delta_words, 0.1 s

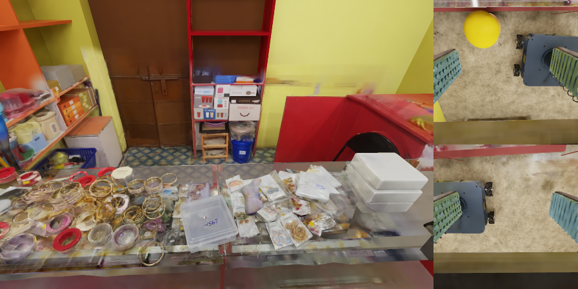R 454 399 213, -3 100 -1, 100 3 0, 84. L -460 394 203, 3 100 -2, 100 -3 5, 84. Base. Head 0 34. Camera 580, 0 55 83, 100 -1 0

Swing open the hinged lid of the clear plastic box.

R right 0 L right 0 B509497500
